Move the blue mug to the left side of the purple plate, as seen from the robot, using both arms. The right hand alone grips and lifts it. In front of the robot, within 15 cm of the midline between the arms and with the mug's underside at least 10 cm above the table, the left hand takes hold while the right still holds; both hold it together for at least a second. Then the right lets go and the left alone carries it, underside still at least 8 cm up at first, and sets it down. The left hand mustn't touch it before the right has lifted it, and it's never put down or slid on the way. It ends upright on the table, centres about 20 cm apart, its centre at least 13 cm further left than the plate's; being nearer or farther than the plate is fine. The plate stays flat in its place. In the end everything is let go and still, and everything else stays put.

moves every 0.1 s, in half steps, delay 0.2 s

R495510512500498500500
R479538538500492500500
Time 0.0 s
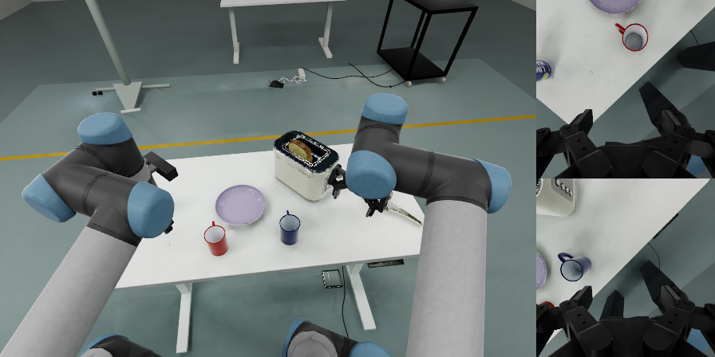C547 R550644355499600502576502436085 L425645348500600500577500436085

R450580572498484500500
R416622593496478500500
R384650595496474500500
R363664579496474500500
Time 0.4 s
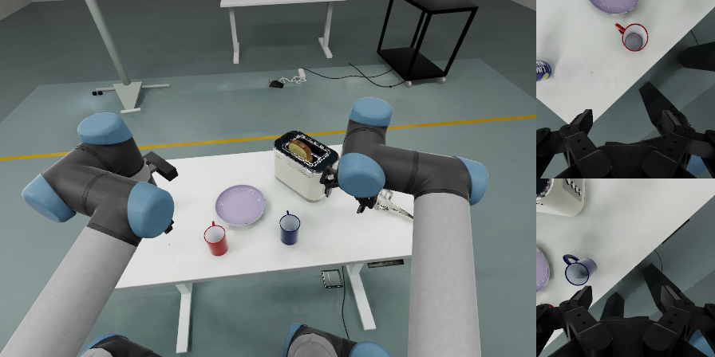C547 R544652363499600503580502440085 L425645348500600500577500436085

R359658552496474498500
R377636526496480498500
R417592507498486498500
R460546497
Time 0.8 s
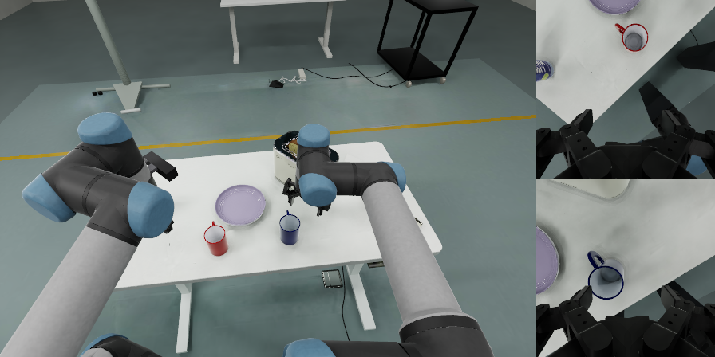C547 R521679377500600501589501454085 L425645348500600500577500436085

R490516495
R500508494
R500508494
R500508494
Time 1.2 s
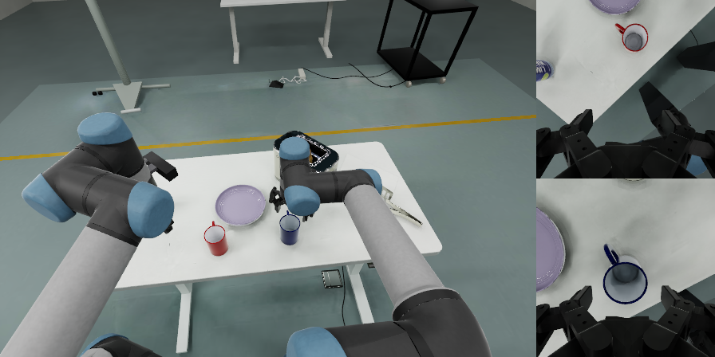C547 R514687378500600501591501458085 L425645348500600500577500436085

R500508496
R500504498
hold
hold
hold
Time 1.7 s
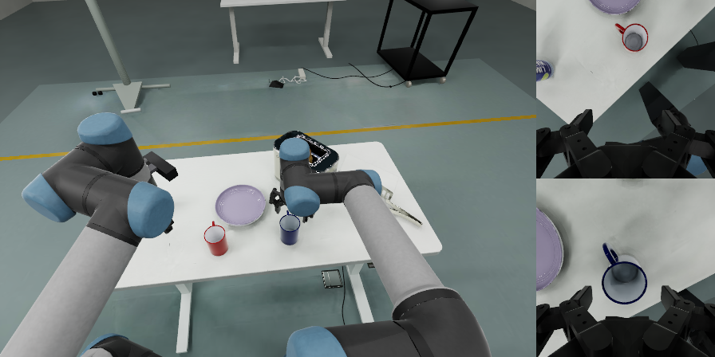C547 R514687378500600501591500458085 L425645348500600500577500436085

hold
R498510500
R496518500
R496526500
R496528500
R498532500
R498532500
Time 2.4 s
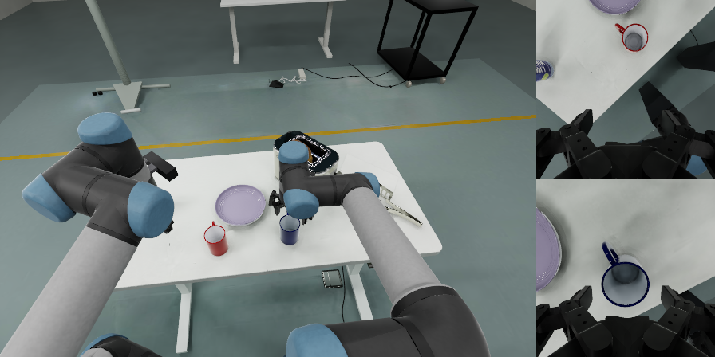C547 R513691377500600501591500458085 L425645348500600500577500436085

R500532500
R500532500
R500532500
R500530500
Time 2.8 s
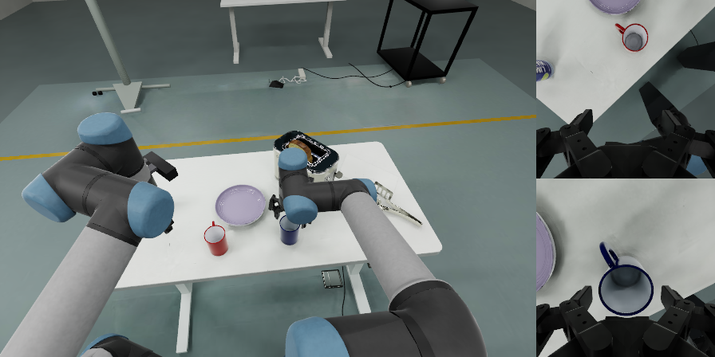C547 R513696377500600501591500458085 L425645348500600500577500436085

R500524500
R500518500
R500510500500500500460
R500508500500500500460
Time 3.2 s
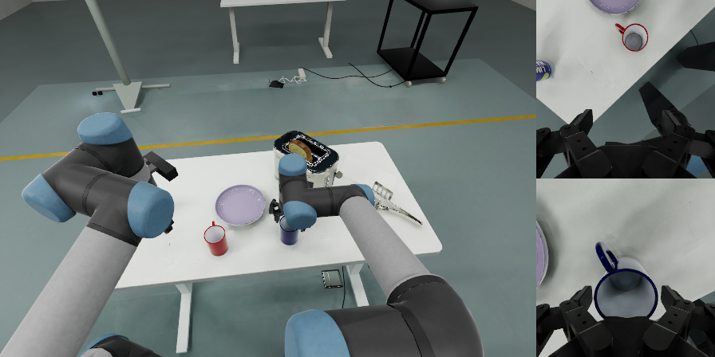C547 R513701377500600501591500458085 L425645348500600500577500436085

R500504500500500500460
R500502500500500500460
R500502500498500500460
R500502500498500500460
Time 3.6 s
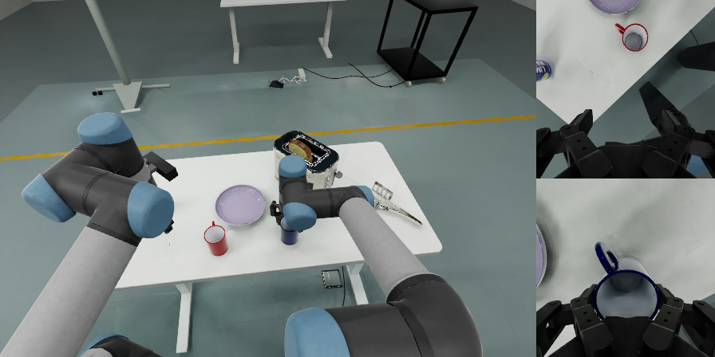C547 R513702377500600501591500458068 L425645348500600500577500436085

R500496500
R500488498
R500480498
R500472502
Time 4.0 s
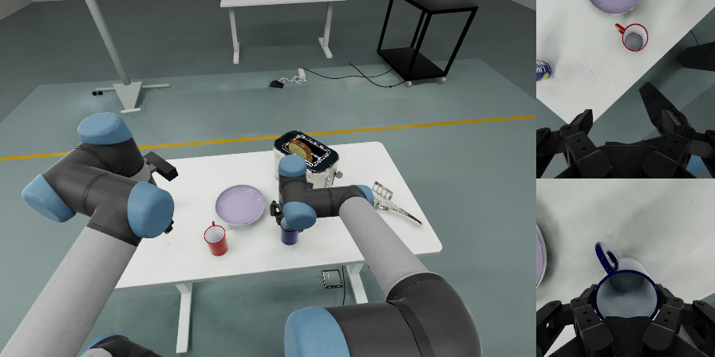C547 R513702377500600500591500458068 L425645348500600500577500436085

R500468504
R500466504
R500464504
R500464506
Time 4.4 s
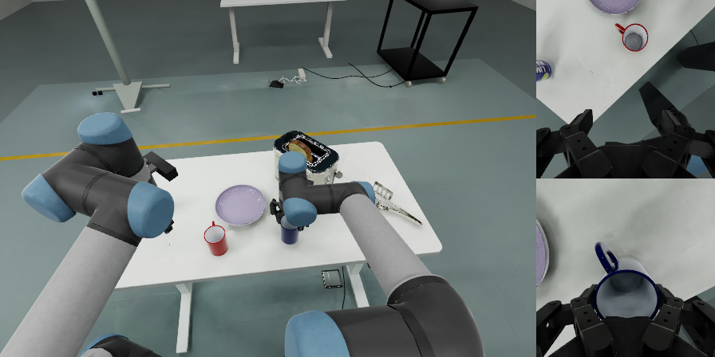C547 R513699377500600499591499458068 L425645348500600500577500436085

R500462506
R500464504
R500472504
R500482504
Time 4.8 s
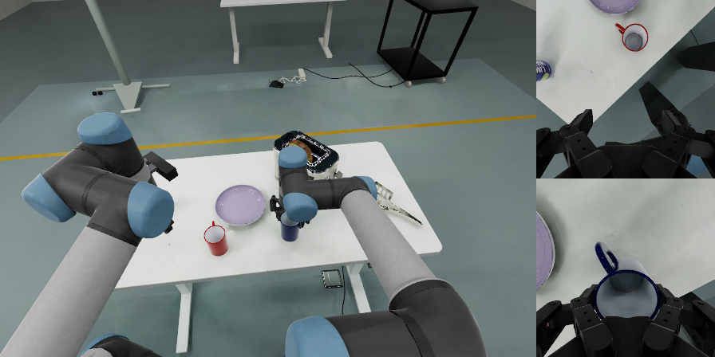C547 R513694377500600499591499458068 L425645348500600500577500436085

R500488504
R500490504
R500490504
R500492504
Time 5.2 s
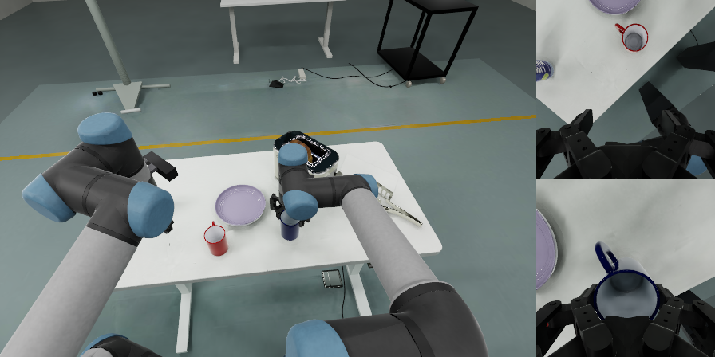C547 R513692377500600499591499458068 L425645348500600500577500436085

R500496502
hold
hold
hold
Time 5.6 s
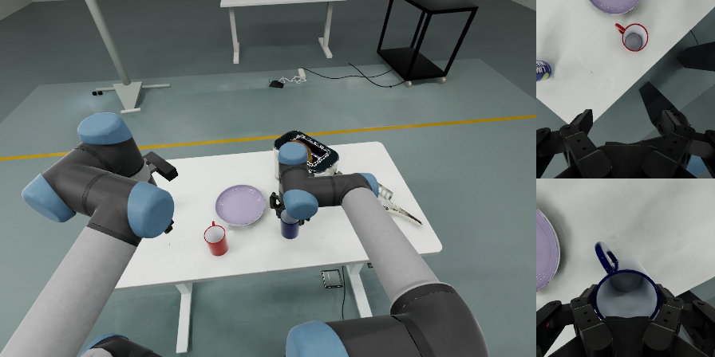C547 R513691377500600500591500458068 L425645348500600500577500436085

hold
R498498502500502500490
R489488509500506500490
R474476520500514500490
R459464531500522500490
R447456540500528500490
R436446543500532500490
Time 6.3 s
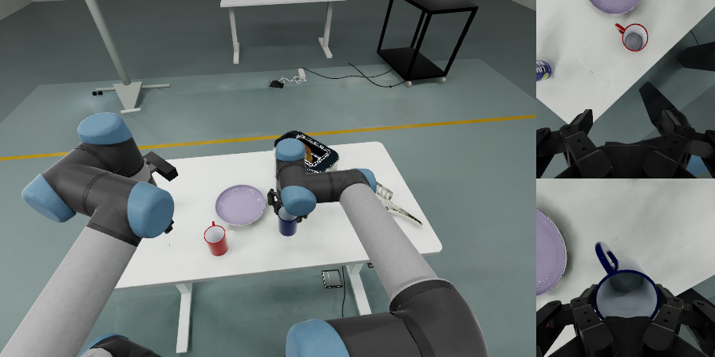C547 R510688379500600500588500453068 L425645348500600500577500436085

R424440546500536500490
R414438543500540500490
R408438543498542500490
R403438536498542500490
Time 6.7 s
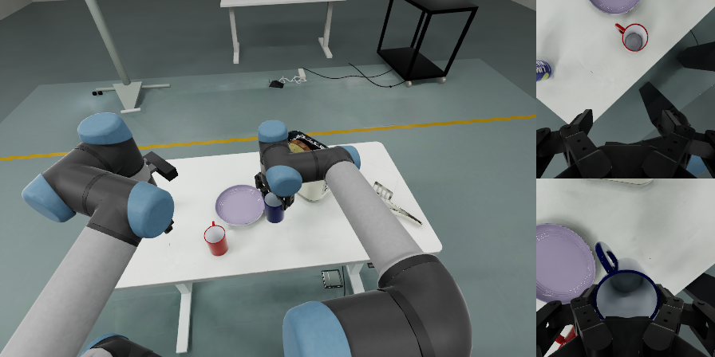C547 R500679386500600501579500438068 L425645348500600500577500436085

R401438532498542500490
R400442524500542500490
R404448516500540500490
R411456511500536500490
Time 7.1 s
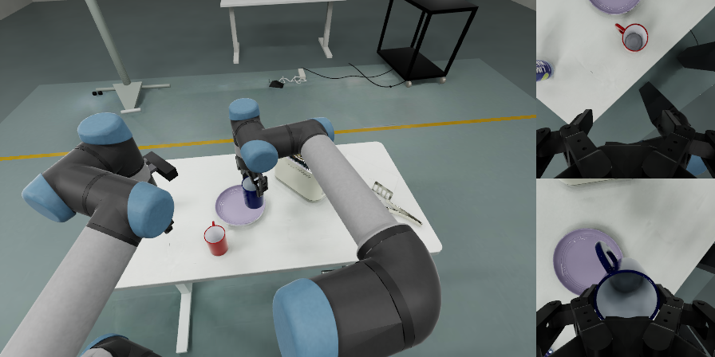C547 R481666393500600500557500418068 L425645348500600500577500436085

R421464505498530500490
R435472505498526500490
R450480502498520500490
R468490501500512500490
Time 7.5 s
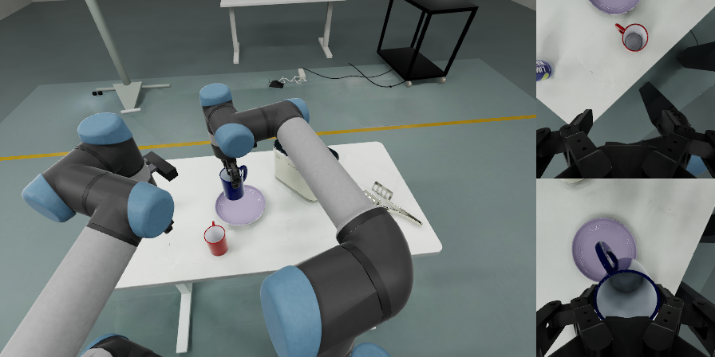C547 R467658395500600501540501408068 L425645348500600500577500436085

R484498501
R496504502
R500504502
R500504502
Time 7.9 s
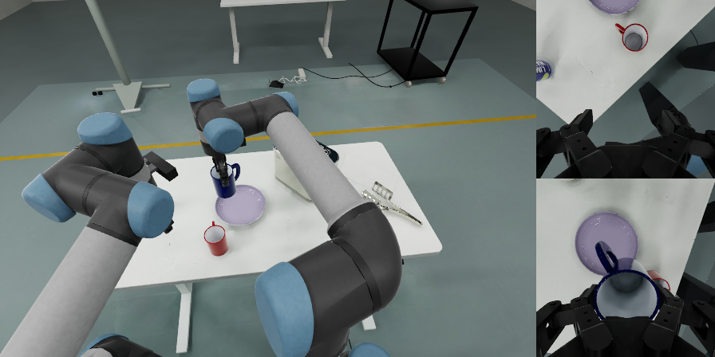C547 R460654395500600501531501405068 L425645348500600500577500436085

R500504502
R500504502
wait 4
L504502504
L513508513500502494500
L530518531501504484500
L544530546504506476500
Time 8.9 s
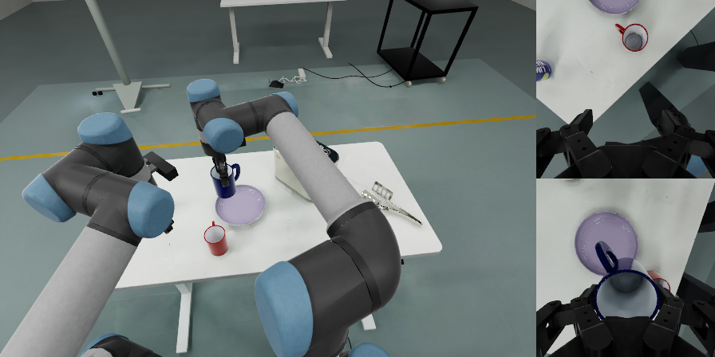C547 R460655395501600500531500405068 L425645348500600500577500436085

L555536563504506470500
L560542573507508464500
L563542584511512461500
L561544587516514457500
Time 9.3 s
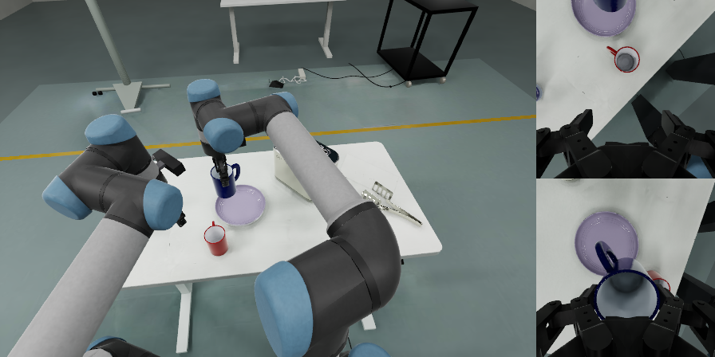C547 R460655395500600500531500405068 L434650357515599502574490433085

L557542591520516455500
L549538590522516454500
L541534586528518454500
L530528579532518454500
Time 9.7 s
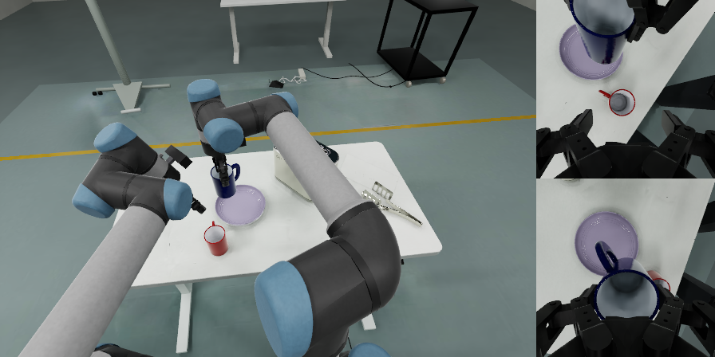C547 R460655395500600500531500405068 L445657372542590509563479425085

L520524568534520457500
L509518557535518461500
L500514542537518465500
L494510530537516469500
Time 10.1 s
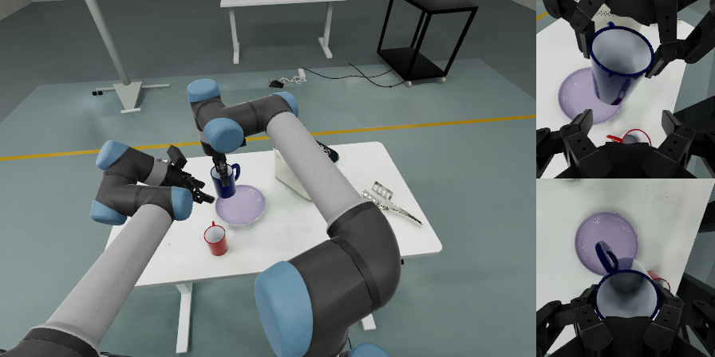C547 R460655395500600500531500405068 L450662386567572519547479414085

L490506519534514473500
L487504511530512476500
L488504505526510480500
L488502501519508486500
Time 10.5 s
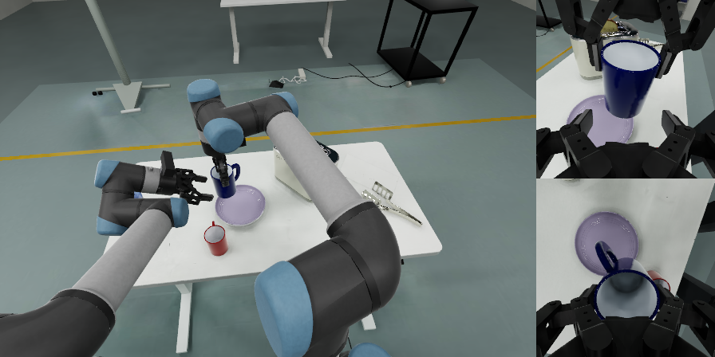C547 R460655395500600500531500405068 L449663391581552526535491407085

L492502499513504493500
L494502500
hold
hold
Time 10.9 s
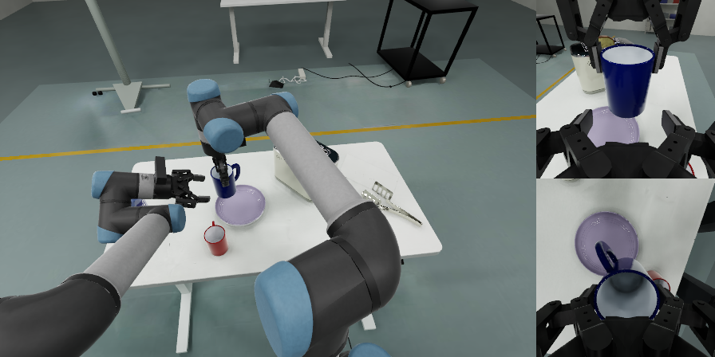C547 R460655395500600500531500405068 L448663391586542527531500405085

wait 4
L508500503
L518500505
L525500508
L529500508
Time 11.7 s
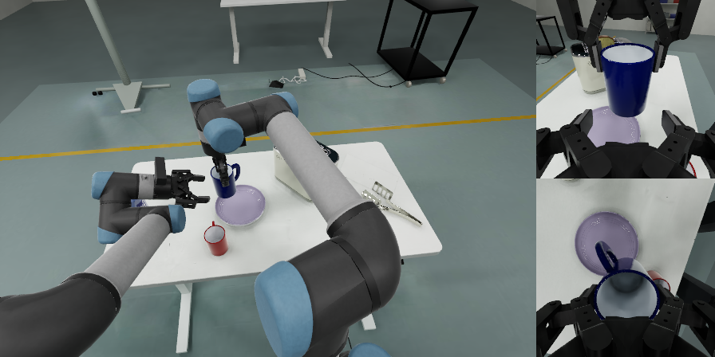C547 R460655395500600500531500405068 L448664392586542528531500405085

L522500506
L520500506
L520500506
L522500506
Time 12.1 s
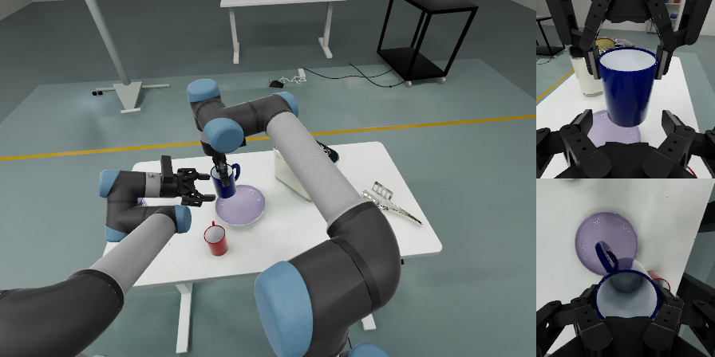C547 R460655395500600500531500405068 L452664393586542528531500405085

L522500506
L520500506
L519498508
L518498505
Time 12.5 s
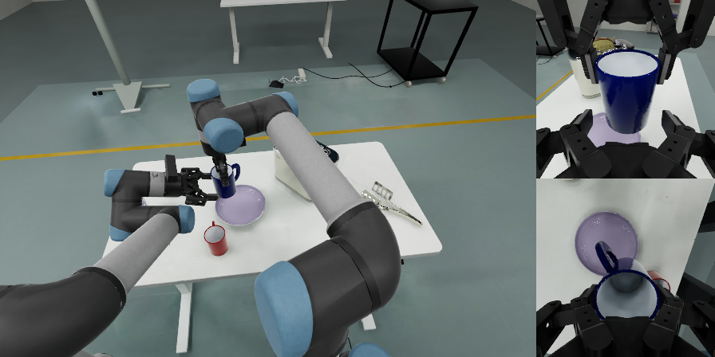C547 R460655395500600500531500405068 L455664394586542528531500405085

L516498505
L516498505
L514498505
L514496505
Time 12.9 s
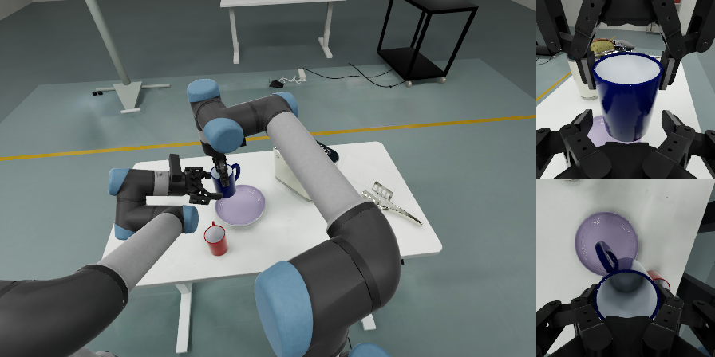C547 R460655395500600500531500405068 L458664395586542528531500405085

L512496503
L512496503
L510496503
L510498503
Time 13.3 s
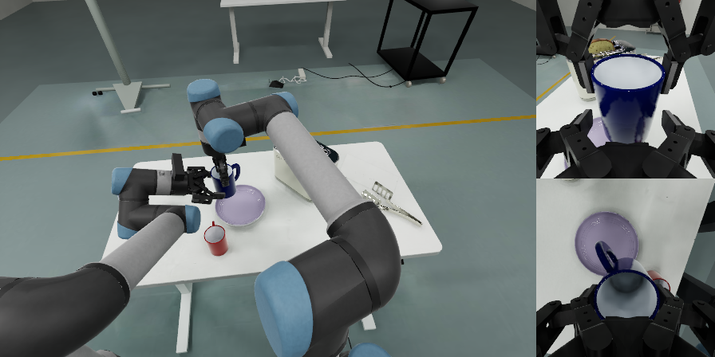C547 R460655395500600500531500405068 L459664395586542528531500405085

L510498503
L510498505
L510496503
L510496503
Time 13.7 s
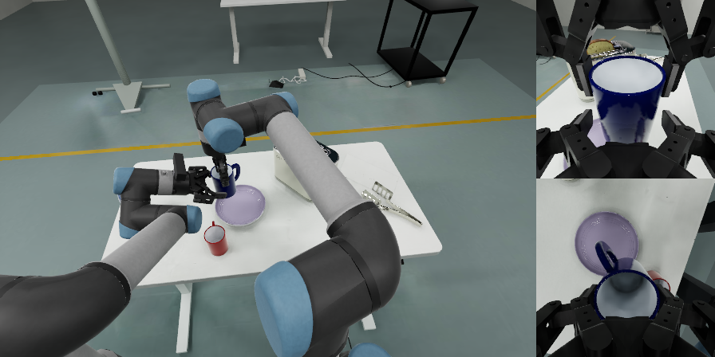C547 R460655395500600500531500405068 L460664396586542528531500405085

L510496503
L510496503
L508496503
L510496503
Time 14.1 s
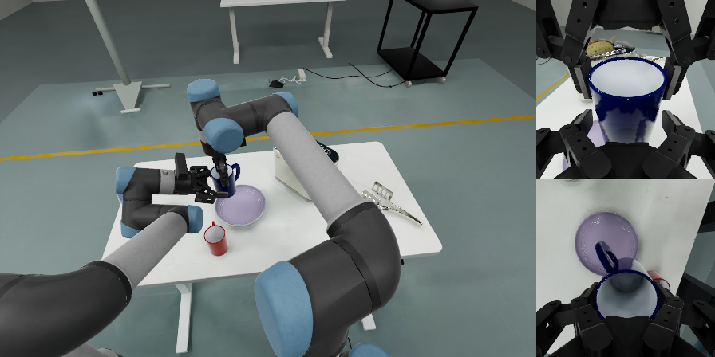C547 R460655395500600500531500405068 L461664396586542528531500405085

L508496503
L510496503500500500460
L508496503500500500460
L506496502500500500460
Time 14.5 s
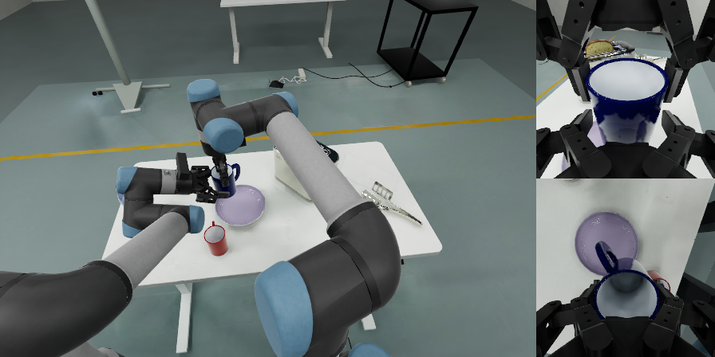C547 R460655395500600500531500405068 L462664396586543528531500405085

L504496502500502500460
L504496502500502498460
L504496502500502498460
L504496500500500500460
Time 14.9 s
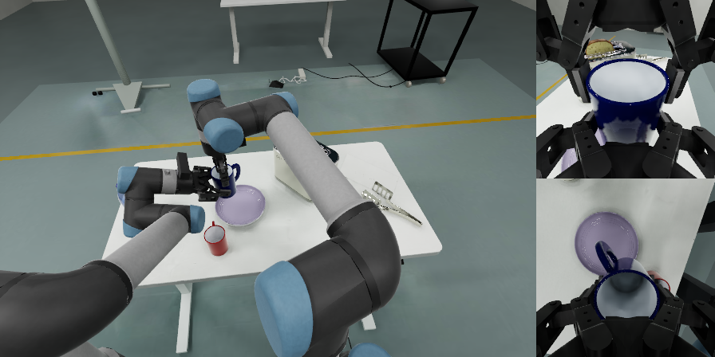C547 R460655395501600500531500405068 L463664396586543528531499405066

L502496500
L502496500
L502496500
L502496500
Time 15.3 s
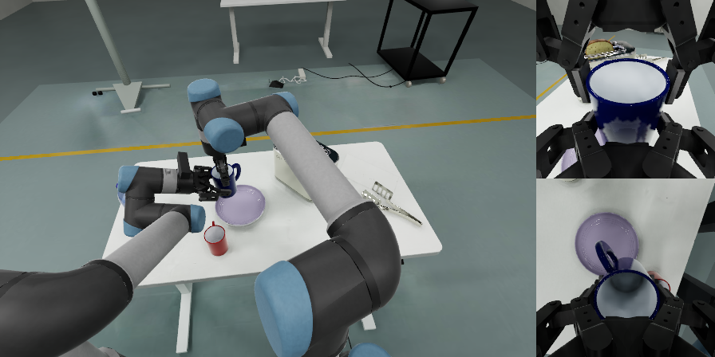C547 R460655395501600500531500405068 L463664397586543527531499405067

L502496500
L502496500
L502496500
L502496500
L502496500
L502496500
L502496500
L502496500
L502496500
L502496500
L502496500
L502496500
L502496500
L502496500
L502496500
L502496500
L502496500
R496500498500500500517 L502496500
R496500498500500500517 L502496500
R498500498500500500517 L502496500
R498500498500500502511 L502496500
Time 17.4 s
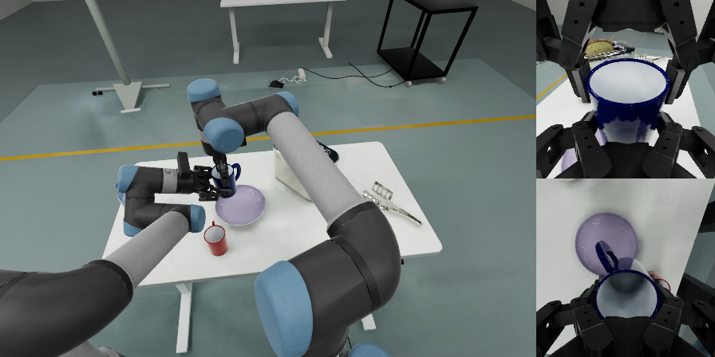C547 R460655395501600500531500405071 L463664397586543527531499405066

R498490498
R500482498
R502472500
R502470500
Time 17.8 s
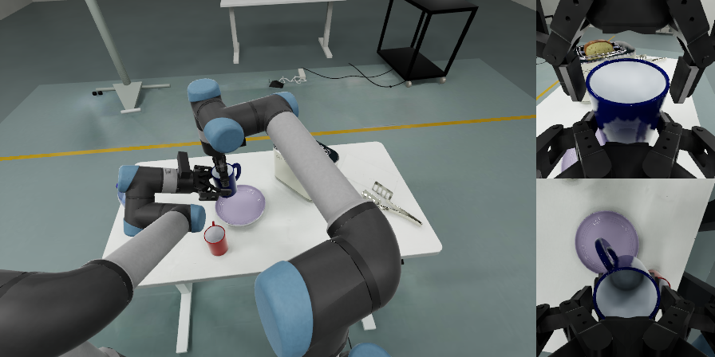C547 R460654395500600500531500405085 L463664397586543527531499405066

R502468500
R502470500
R502470500
R500470502
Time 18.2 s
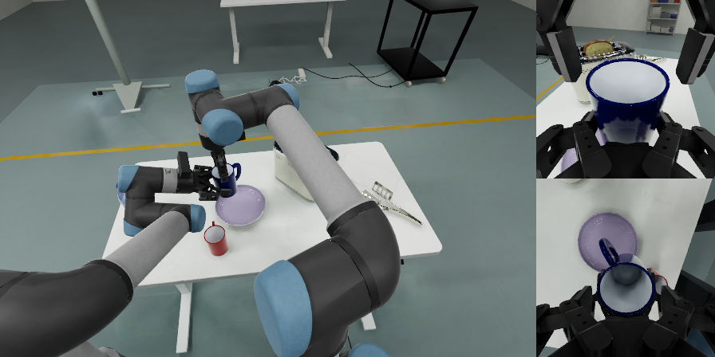C547 R460648395500600501531501405085 L463664397586543527531499405066

R502470500
R502470502
R502482500
R500492502
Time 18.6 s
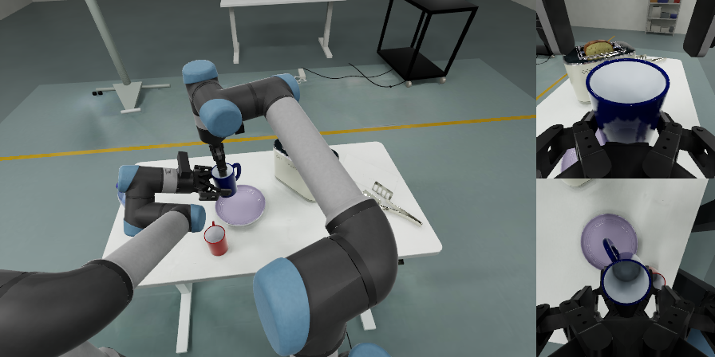C547 R460643395500600501531501405085 L463664397586543527531499405066

hold
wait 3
L475522506500496500490
L412578519500486500490
L334648520500472500490
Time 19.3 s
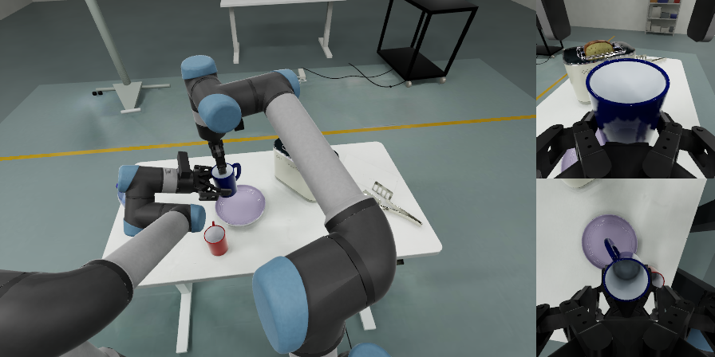C547 R459641395500600500531501405085 L463664397586543527531499405066

L285688504500464500490
L293680479500466500490
L352628470500476500490
L430566478500488500490
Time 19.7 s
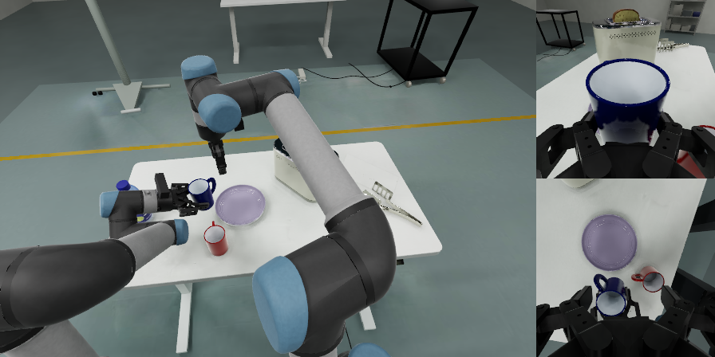C547 R459641395500600500531500405085 L440684399582542539543500410066

L481522490
L498508498
L496508498
L498508498
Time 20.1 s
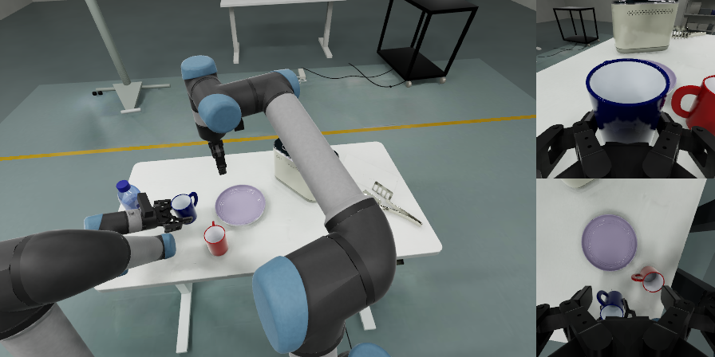C547 R459641395500600500531500405085 L421699396577542548552501415066

L498506498
L498504498
L498504500
hold
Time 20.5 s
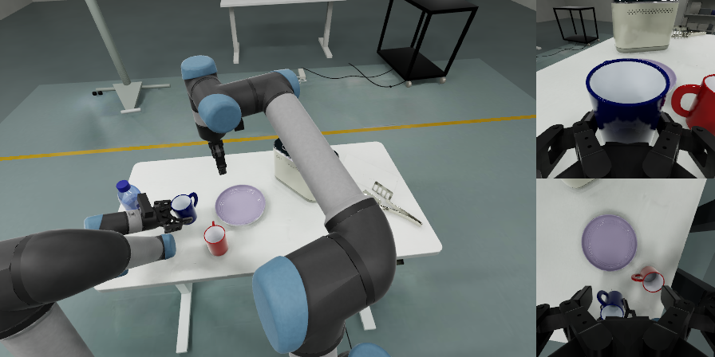C547 R460641395500600500531500405085 L421699396577542548552500415066

hold
hold
hold
L500508500
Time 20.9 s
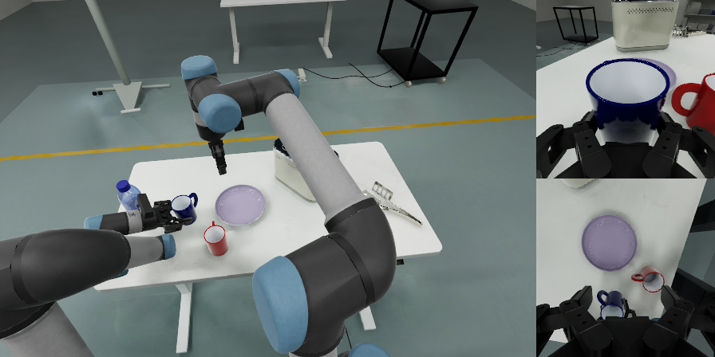C547 R460641395500600500531500405085 L421700396577542548552500415066

L500516500
L500516500
L500516500
L500516500
L500518498
